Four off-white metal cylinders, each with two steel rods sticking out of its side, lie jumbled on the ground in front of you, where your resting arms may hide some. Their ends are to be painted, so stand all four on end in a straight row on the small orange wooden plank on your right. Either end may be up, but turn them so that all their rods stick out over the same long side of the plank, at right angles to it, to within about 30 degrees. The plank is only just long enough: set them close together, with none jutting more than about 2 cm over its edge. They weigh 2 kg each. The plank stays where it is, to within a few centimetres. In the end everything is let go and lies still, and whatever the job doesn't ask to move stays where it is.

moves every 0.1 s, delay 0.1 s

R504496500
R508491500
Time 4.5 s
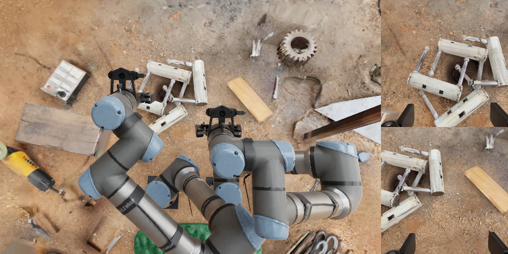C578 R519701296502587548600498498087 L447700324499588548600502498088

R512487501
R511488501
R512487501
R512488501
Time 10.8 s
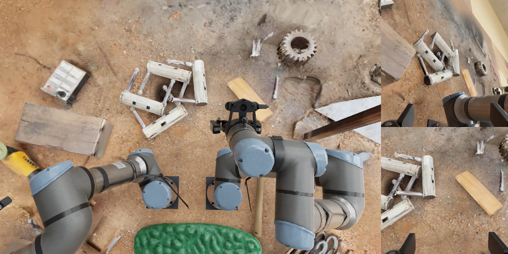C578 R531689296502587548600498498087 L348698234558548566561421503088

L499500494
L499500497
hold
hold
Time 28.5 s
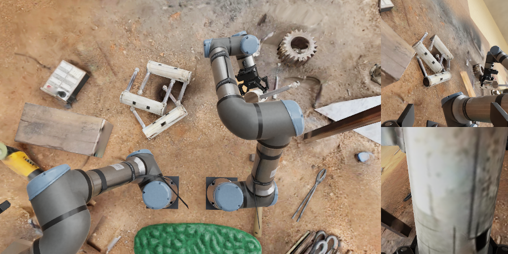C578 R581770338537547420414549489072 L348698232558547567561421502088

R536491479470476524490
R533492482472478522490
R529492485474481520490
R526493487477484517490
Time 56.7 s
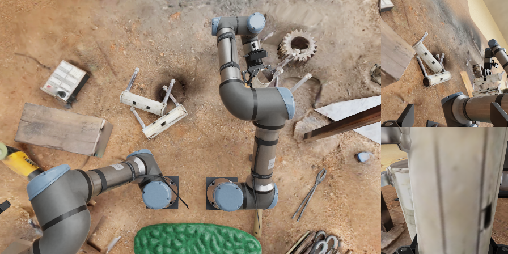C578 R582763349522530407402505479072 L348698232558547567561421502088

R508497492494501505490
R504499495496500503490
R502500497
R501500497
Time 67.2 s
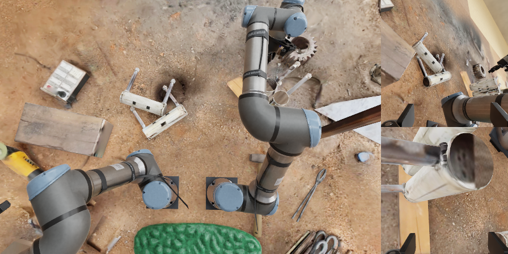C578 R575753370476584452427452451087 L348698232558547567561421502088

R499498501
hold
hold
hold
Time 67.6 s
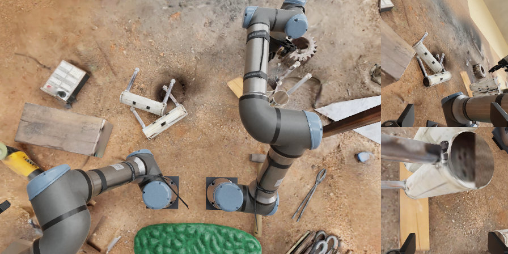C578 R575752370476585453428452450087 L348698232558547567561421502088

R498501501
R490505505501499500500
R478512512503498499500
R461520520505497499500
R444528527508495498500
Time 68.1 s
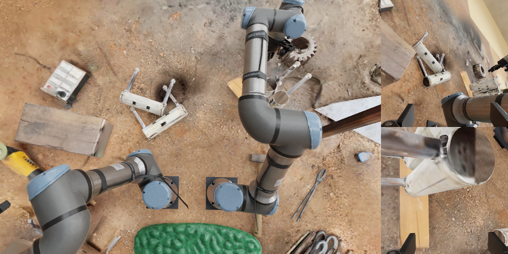C578 R572754372476586455429453448087 L348698232558547567561421502088

R426535532511494498500
R410541534513493499500
R394545533515492500500
R380548530517491501500
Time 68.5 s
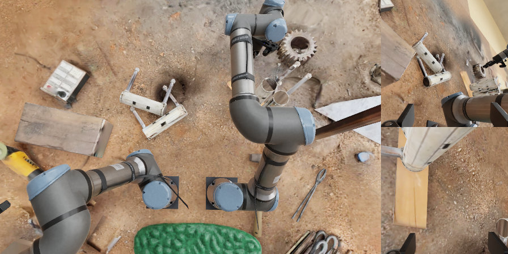C578 R554762380480590462431459440087 L348698232558547567561421502088

R404537521513493501500
R395538515514492502500
R386538507515491503500
R371541500516490505500
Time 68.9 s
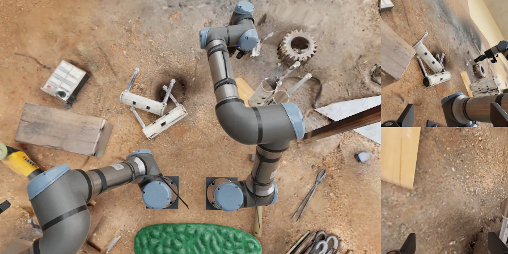C578 R531771385481594471435466432087 L348698232558547567561421502088

R395532497513492504500
R388532488513491506500
R384530478514490507500
R374530467515489509500
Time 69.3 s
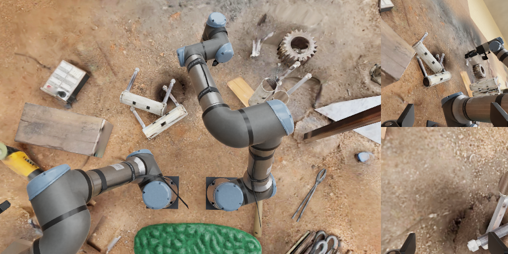C578 R500781385479596482443473423087 L348698232558547567561421502088

R400523471512491508500
R399522462511491509500
R401519455511491510500
R398518446510490511500
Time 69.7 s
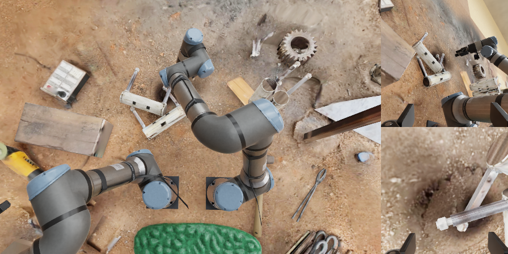C578 R474787377473596491451478416087 L348698232558547567561421502088

R400516439510490512500
R408513436509490512500
R420510437508491511500
R434507442506492510500
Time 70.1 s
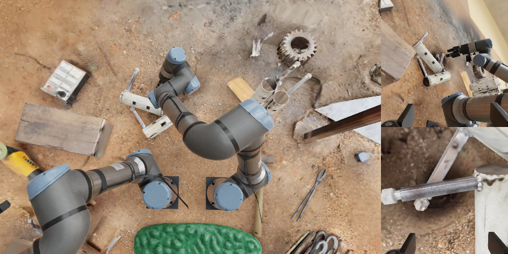C578 R450790363464593497460481410087 L348698232558547567561421502088

R449505451505493508500
R464503464503495506500
R477502476502497504500
R487502486
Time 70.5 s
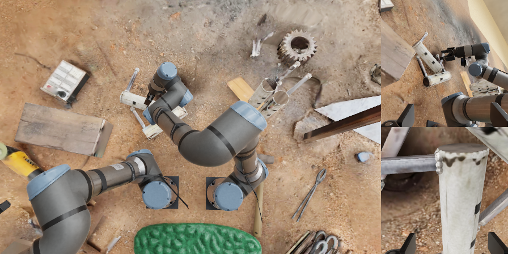C578 R439791353458591498466483407087 L348698232558547567561421502088

R493501493
R497501497
R498501498
hold
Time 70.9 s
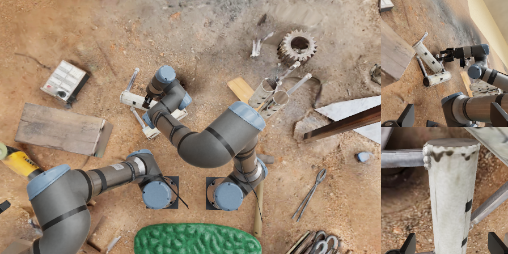C578 R437791351457590498467483407087 L348698232558547567561421502088

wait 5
R498506500
R495512500
R493517499
R491519499
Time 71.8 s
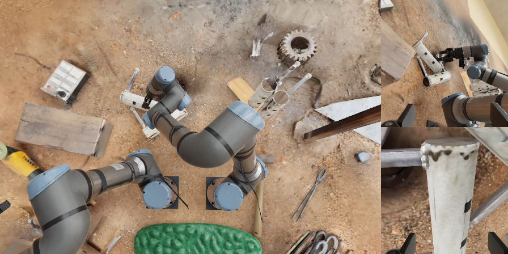C578 R436793350457590498467483407087 L348698232558547567561421502088

R490520499
R490521499
R490522499
R490522499
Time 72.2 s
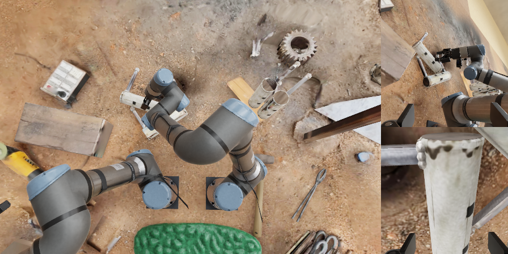C578 R434798350457590498467483407087 L348698232558547567561421502088

R492517500
R492516500
R493514500
R493514500
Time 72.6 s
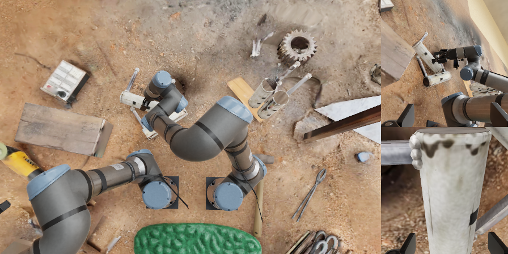C578 R432802350457590498467483407087 L348698232558547567561421502088

R493514500
R493513500
R493512500
R494510501
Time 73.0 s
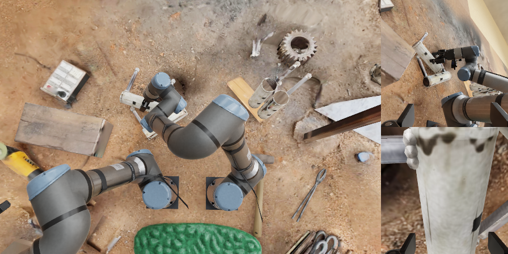C578 R430806350457590498467483407087 L348698232558547567561421502088

R495509501
R495508501
R496508500
R496507500
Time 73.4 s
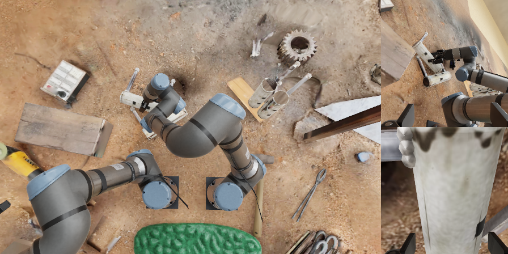C578 R429808350457590498467483407087 L348698232558547567561421502088

R496507500
R496506500
R497506501
R497505501
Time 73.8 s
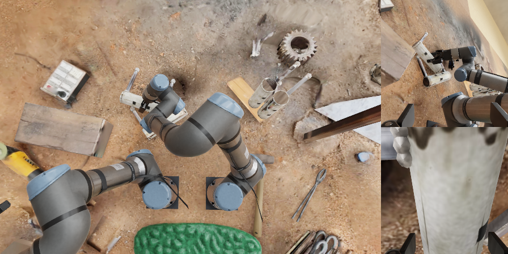C578 R429809350457590498467483407087 L348698232558547567561421502088

R497505501
R497504501
R498504500
R498504500
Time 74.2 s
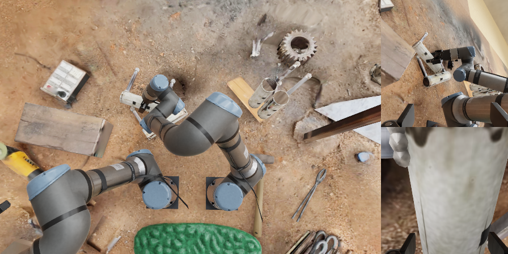C578 R428811350457590498467483407087 L348698232558547567561421502088

R498503500
R498504500
R498504501
R498504501
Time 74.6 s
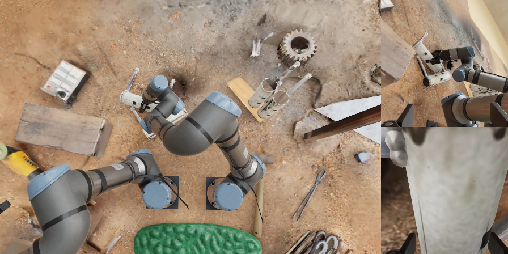C578 R428812350457590498467483407087 L348698232558547567561421502088

R497503501
R497503501
R498502500
R498502500
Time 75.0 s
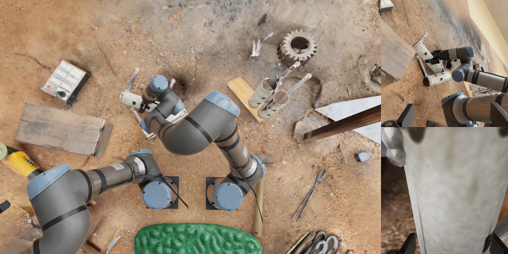C578 R427812350457590498467483407087 L348698232558547567561421502088

hold
hold
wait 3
R500500501500500499460
R500500501500500499460
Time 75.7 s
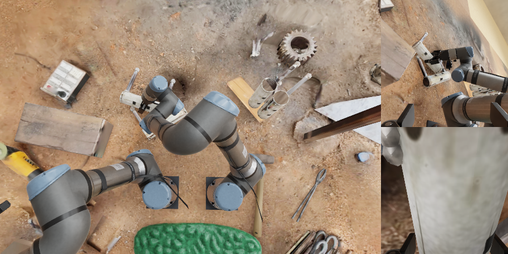C578 R427813350457590498467483407087 L348698232558547567561421502088

R500500500500500499460
hold
R500500500500500500460
R501499500500500500460
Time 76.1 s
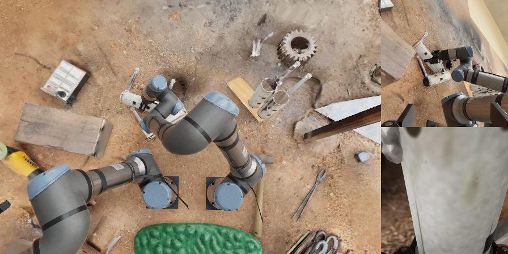C578 R427813350458591498467483407072 L348698232558547567561421502088

R501499500500500500460
R501499500500500500460
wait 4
R499493502
R498486503
R496472505
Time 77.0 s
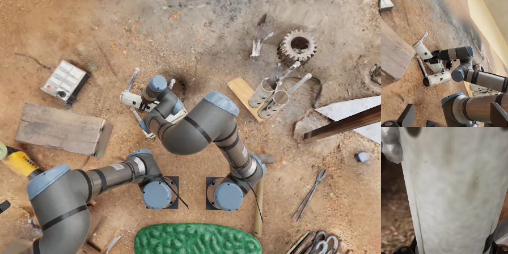C578 R427813350459591498467483407072 L348698232558547567561421502088

R493459508
R496444511495498498490
R501435512490497495490
R514426512483495491490
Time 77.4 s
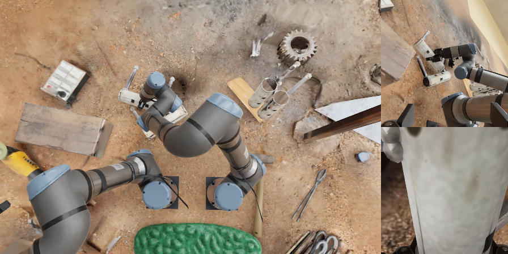C578 R426804351460592495467481407072 L348698232558547567561421502088

R525419511479494488490
R537416510478493487490
R532432507483495490490
R538432506483495490490
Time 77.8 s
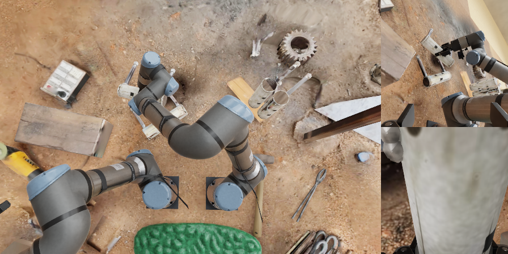C578 R433787354471593477469468410072 L348698232558547567561421502088

R543432506484496491490
R551428506484495490490
R541442505488496493490
R543444504489497493490
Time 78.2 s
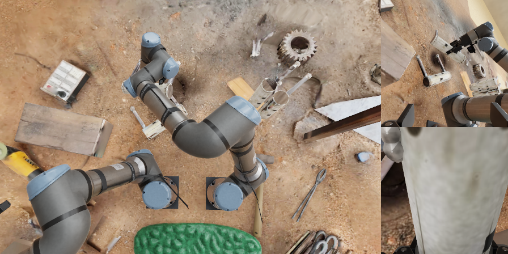C578 R443772355480591464469459414072 L348698232558547567561421502088

R543446504490497494490
R534457504492498495490
R524468503495498497490
R514480502497499499490
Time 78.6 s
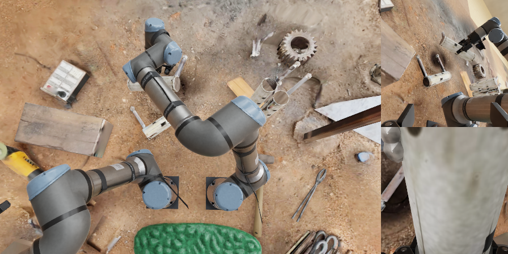C578 R452761356486589456469454417072 L348698232558547567561421502088

R507490501
R503494501
R501496501
R500497501
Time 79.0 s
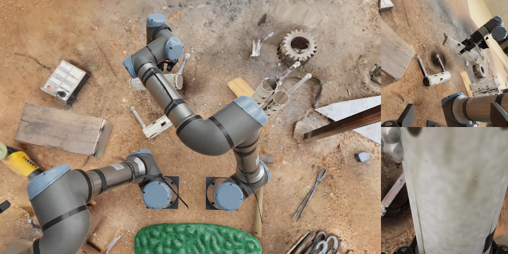C578 R454759356487588455469453417072 L348698232558547567561421502088

R499498501
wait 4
R507503503500501497490
R529510510497505490490
R562520520494511480490
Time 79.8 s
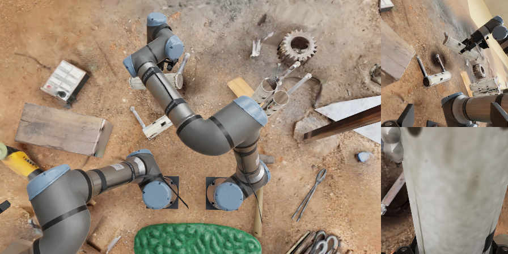C578 R455759357486588455469453417072 L348698232558547567561421502088

R601529528490517468490
R640534532486521458490
R619528525488517464490
R643525522485518458490
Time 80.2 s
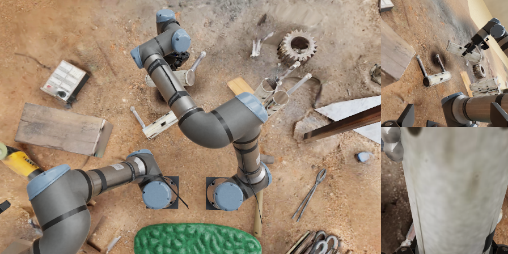C578 R479766363503586448445458428072 L348698232558547567561421502088

R607516514488513469490
R633513511485514463490
R602508506488511472490
R629505503484511465490
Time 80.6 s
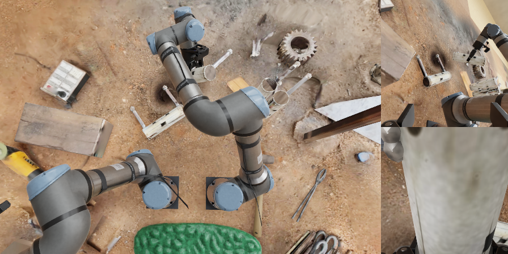C578 R504769367517578440429468438072 L348698232558547567561421502088

R647500499482511461490
R622498497484508468490
R631494494483507467490
R626491492482505469490
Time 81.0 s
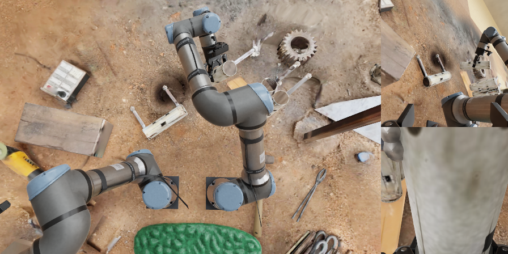C578 R539770367533560427415485450072 L348698232558547567561421502088

R619489491483504471490
R597490491485502477490
R566493493490501484490
R540496495493500491490
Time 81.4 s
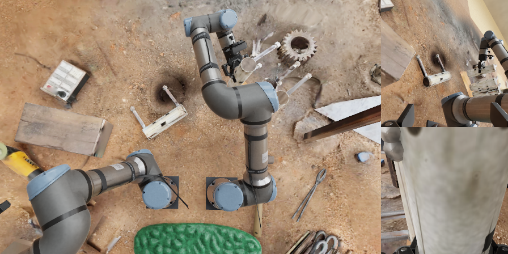C578 R565767365541542419411498454072 L348698232558547567561421502088

R521498497496500495490
R511499498497500498490
R506499498
R503500498
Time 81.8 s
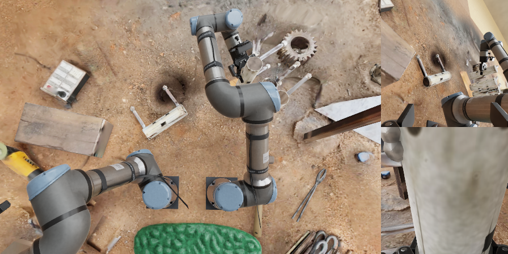C578 R570767365542539418411500454072 L348698232558547567561421502088

R502500499
hold
hold
hold
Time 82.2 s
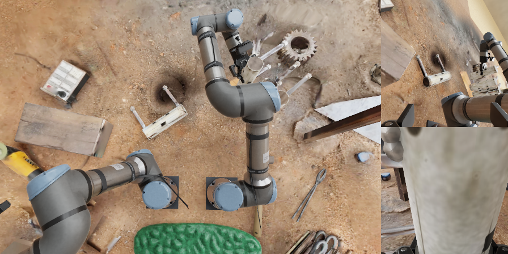C578 R571767364543537418411499454072 L348698232558547567561421502088

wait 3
R502503498
R505506496
R507508494
R508507494
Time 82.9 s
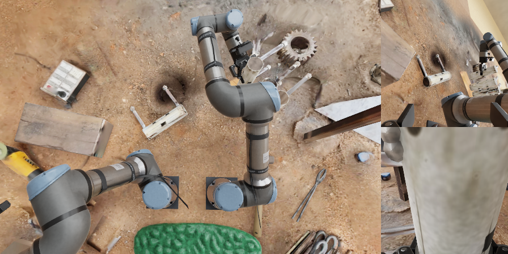C578 R571768364543537417411499454072 L348698232558547567561421502088

R508507494
R508507494
R508507495
R507507495
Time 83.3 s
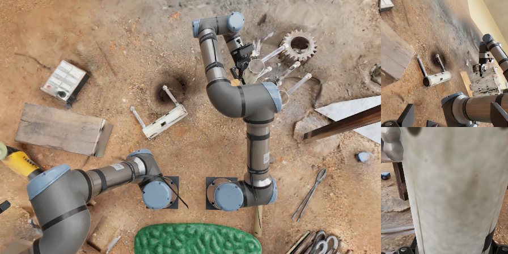C578 R573770363543537418411499454072 L348698232558547567561421502088

R507506495
R506505496
R505504497
R504504497
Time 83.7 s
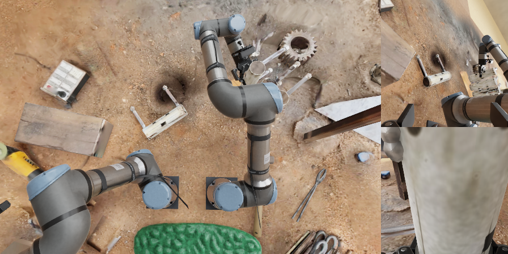C578 R574772362543537418411499454072 L348698232558547567561421502088

R504504497
R503504498
R503503498
R503503498
